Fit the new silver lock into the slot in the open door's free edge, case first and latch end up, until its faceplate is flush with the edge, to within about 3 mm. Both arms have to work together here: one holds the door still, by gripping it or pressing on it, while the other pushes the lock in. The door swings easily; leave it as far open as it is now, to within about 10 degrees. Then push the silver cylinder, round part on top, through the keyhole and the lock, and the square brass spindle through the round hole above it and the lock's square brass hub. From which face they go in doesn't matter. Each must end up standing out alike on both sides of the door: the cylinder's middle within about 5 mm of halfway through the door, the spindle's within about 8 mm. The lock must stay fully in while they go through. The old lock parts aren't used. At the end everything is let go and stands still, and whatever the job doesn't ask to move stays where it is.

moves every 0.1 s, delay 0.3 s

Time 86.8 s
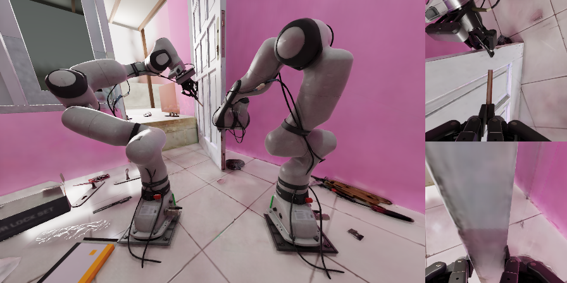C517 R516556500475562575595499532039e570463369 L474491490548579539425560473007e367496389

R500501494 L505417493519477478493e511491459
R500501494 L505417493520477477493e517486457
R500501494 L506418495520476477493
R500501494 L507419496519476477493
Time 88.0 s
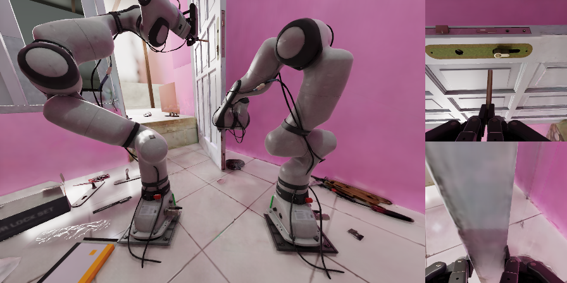C517 R516556500475562575595499532039e570463369 L480410485539501592499600499007e387481361

R500501494 L517481519499497499493
R500501494 L513488515499497499493
R500501494 L510494510
R500501494 L507499507
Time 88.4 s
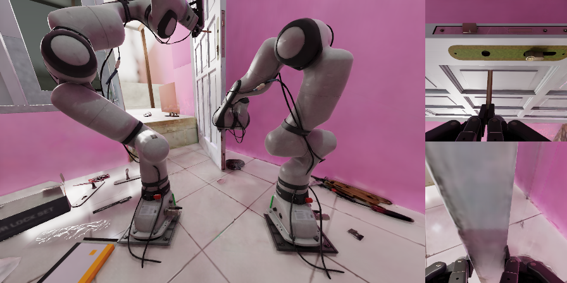C517 R516556500475562575595499532039e570463369 L485400491536498593501600502007e396474364

R500501494 L506502505
R500501494 L505504505
R500501494 L505505504
R500501494 L505505505498498500493
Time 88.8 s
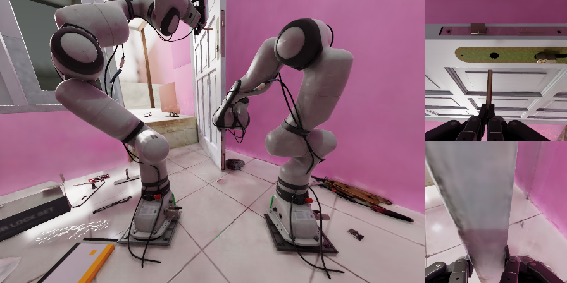C517 R516556500475562575595499532039e570463369 L486397492536497593501600503007e399472366

R500501494 L505505504
R500501494 L503504503
R500501494 L501502501
R500501494
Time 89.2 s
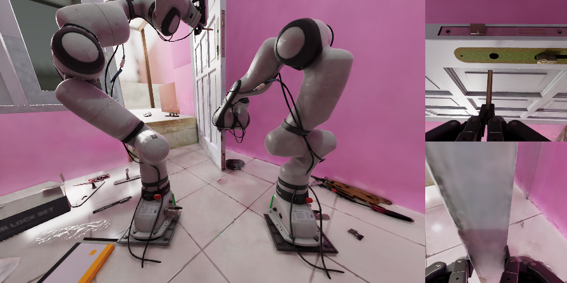C517 R516556500475562575595499532039e570463369 L487398493535498593501600502007e400472366

R500501494 L498500499
R500501494 L498500499
R500501494
R500501494
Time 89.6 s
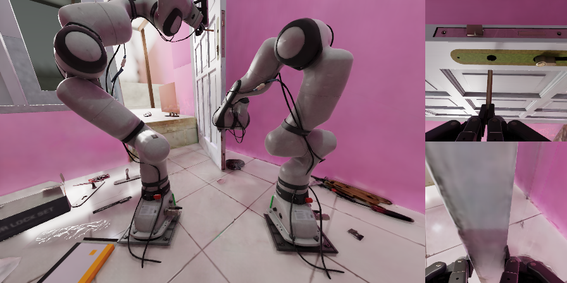C517 R516556500475562575595499532039e570463369 L488398494534499594501600501007e401471366

R500501494
R500501494 L504501500499503501493
R500501494 L508501501499506501493
R500501494 L509501501499507502493
R500501494 L512500503500508502493
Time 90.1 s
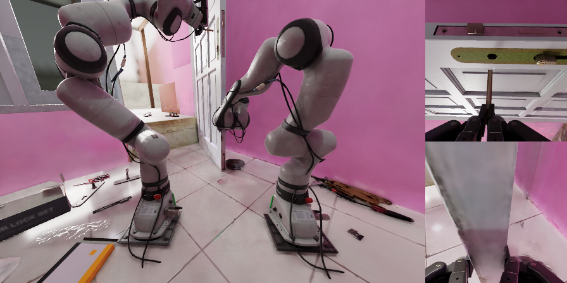C517 R516556500475562575595499532039e570463369 L487398494534499594502600501007e401471366

R500501494 L513499505501508503493
R500501494 L512498505501506503493
R500501494 L513498505501505502493
R500501494 L514497505502504502493
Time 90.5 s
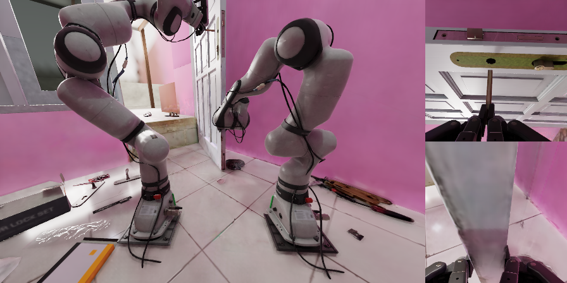C517 R516556500475562575595499532039e570463369 L489399494538501592502600498007e400471368

R500501494 L513497505502503502493
R500501494 L513496505502503502493
R500501494 L513495505502503501493
R500501494 L513495504502503501493
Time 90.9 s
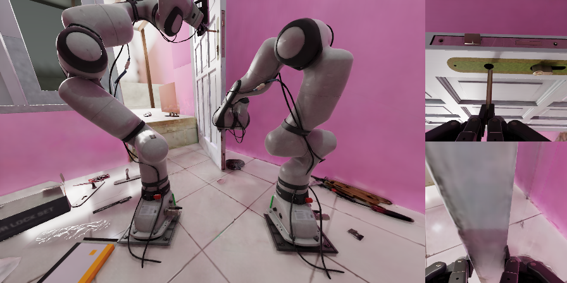C517 R516556500475562575595499532039e570463369 L492399495540502592501600498007e400470369

R500501494 L512495503502503501493
R500501494 L510495502502503501493
R500501494 L508495501502503500493
R500501494 L507496500502503500493
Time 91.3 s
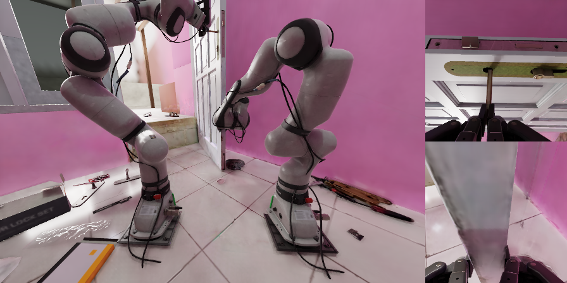C517 R516556500475562575595499532039e570463369 L494399496539502592500600498007e402470370

R500501494 L507496500502503500493
R500501494 L506496500502503500493
R500501494 L505497501502503500493
R500501494 L503498502
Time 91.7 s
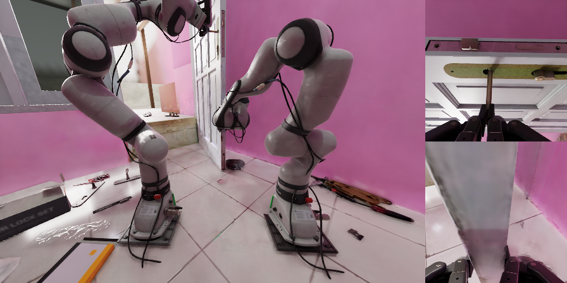C517 R516556500475562575595499532039e570463369 L494399496540502592500600498007e402469371

R500501494 L501499502
R500501494
R500501494
R500501494
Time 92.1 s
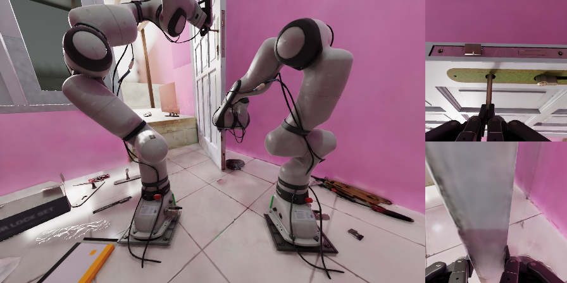C517 R516556500475562575595499532039e570463369 L496398496542500591501600499007e402469372

R500501494 L500500500
R500501494 L501500500
R500501494 L502501501
R500501494 L503500501
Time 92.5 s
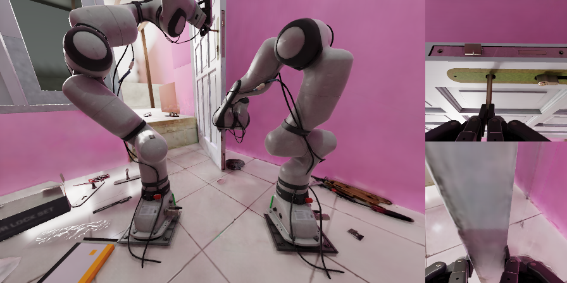C517 R516556500475562575595499532039e570463369 L496398496542500591500600500007e402469372

R500501494 L504500501
R500501494 L504500501
R500501494 L503500501
R500501494 L503500501
R500501494
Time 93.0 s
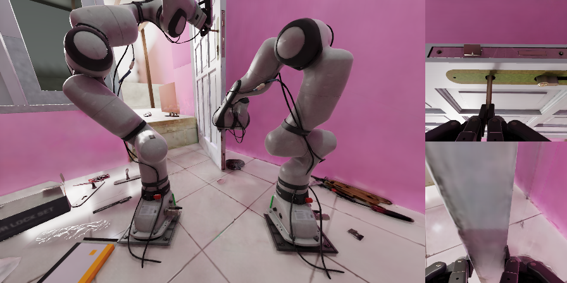C517 R516556500475562575595499532039e570463369 L497398497542500591500600500007e402469372

R500501494
R500501494
R500501494
R500501494
R500501494
R500501494 L499500499
R500501494 L496500499
R500501494 L496500499
R500501494 L493500498
R500501494 L490500497
R500501494 L490500497
R500501494 L491501497
R500501494 L493501498
R500501494 L495501498
R500501494 L496501498
R500501494 L496501498
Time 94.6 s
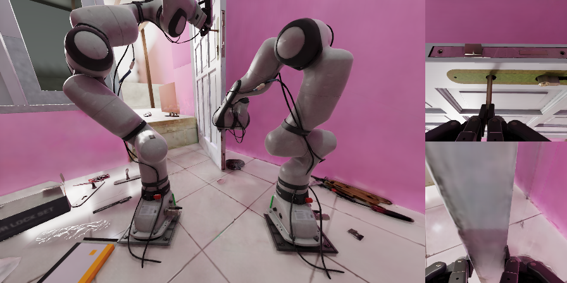C517 R516556500475562575595499532039e570463369 L496398496542500591500600500007e402469372

R500501494 L496501498
R500501494 L496501498
R500501494 L496501498
R500501494 L496501498
R500501494 L496501498
R500501494 L497502498
R500501494 L497502499
R500501494 L498503499
R500501494 L499504500
R500501494 L499504500
R500501494 L500504500
R500501494 L500504500
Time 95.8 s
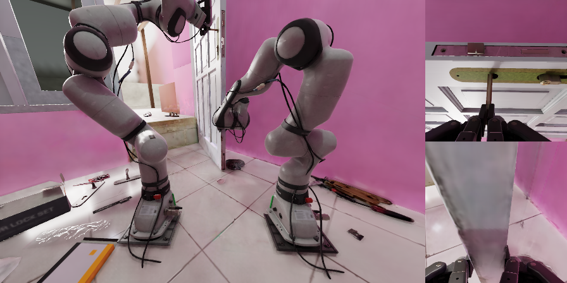C517 R516556500475562575595499532039e570463369 L496397496542500591501600500007e402469372

R500501494 L500503500
R500501494
R500501494
R500501494
R500501494
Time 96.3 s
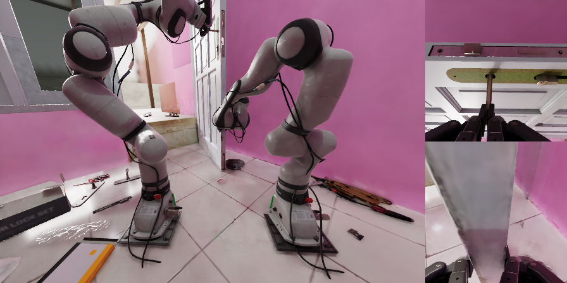C517 R516556500475562575595499532039e570463369 L496399496542500591500600500007e402469372

R500501494
R500501494
R500501494
R500501494
R500501494
R500501494 L500499501
R500501494
R500501494
R500501494
R500501494
R500501494
R500501494
R500501494
R500501494
R500501494
R500501494
R500501494
R500501494 L501499501
R500501494 L502499502
R500501494 L503499502
R500501494 L504499502
R500501494 L504498502
R500501494 L504497501
R500501494 L503497501
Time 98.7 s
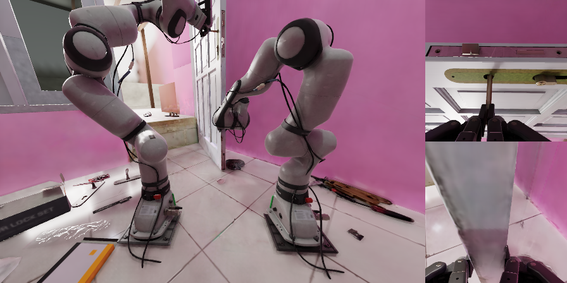C517 R516556500475562575595499532039e570463369 L496399497542501591500600499007e402469372

R500501494 L502497501
R500501494 L502497500
R500501494 L502497500
R500501494 L502497500
R500501494 L502498500
R500501494 L502499500
R500501494 L502499500
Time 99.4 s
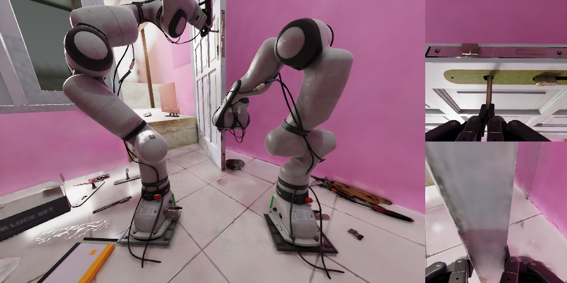C517 R516556500475562575595499532039e570463369 L497399497542501591500600499007e402469372

R500501494 L502500499
R500501494 L499500499
R500501494 L495500498
R500501494 L491500497
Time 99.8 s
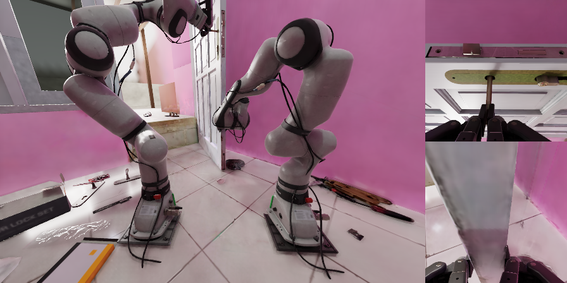C517 R516556500475562575595499532039e570463369 L497398497542500591499600500007e403469373

R500501494 L488500497
R500501494 L488501497
R500501494 L491501497
R500501494 L493501497
R500501494 L495501496
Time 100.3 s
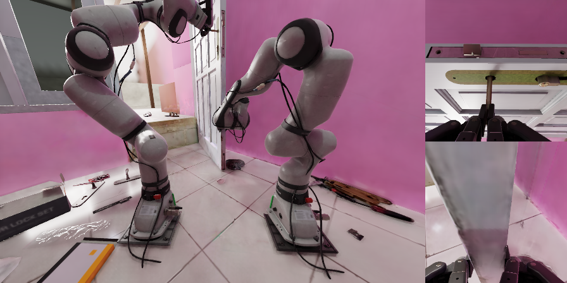C517 R516556500475562575595499532039e570463369 L496398497542500591500600500007e403469373

R500501494 L497501496
R500501494 L497501496
R500501494 L497501496
R500501494 L497501496
R500501494 L497501496
R500501494 L497501496
R500501494 L496501496
R500501494 L497501496
R500501494 L497501496
R500501494 L498502498
R500501494 L500505501
R500501494 L501505502
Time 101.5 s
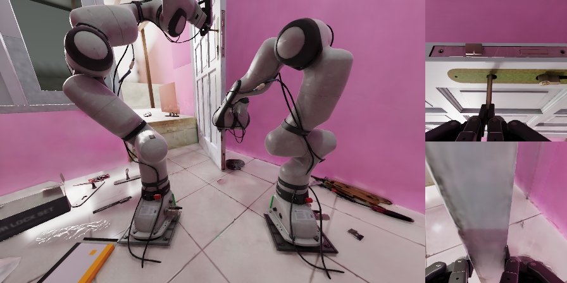C517 R516556500475562575595499532039e570463369 L496397496542499591500600500007e402469372

R500501494 L502504502
R500501494 L501503502
R500501494 L500501502
R500501494
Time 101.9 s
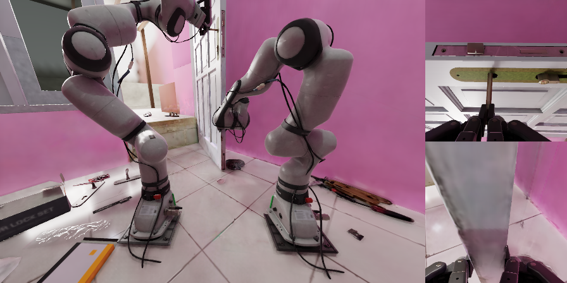C517 R516556500475562575595499532039e570463369 L495398495542500591500600500007e402469372

R500501494 L500500502
R500501494 L501500502
R500501494 L501500502
R500501494 L501500503
R500501494 L501500503
R500501494 L501500503
R500501494 L501500502
R500501494 L501499502
R500501494
R500501494
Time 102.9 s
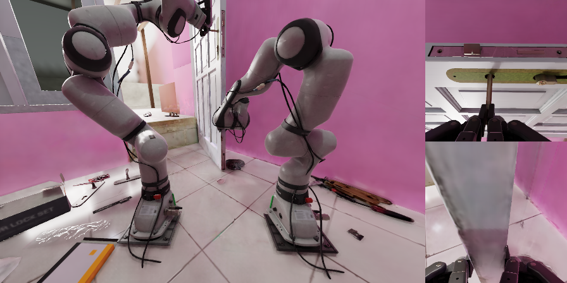C517 R516556500475562575595499532039e570463369 L496399496542500591500600499007e402469372

R500501494 L500498500
R500501494 L500498500
R500501494 L500498500
R500501494 L500498500
R500501494 L500497500
R500501494 L500497500
R500501494 L500497500
R500501494 L501498500
R500501494
R500501494
R500501494
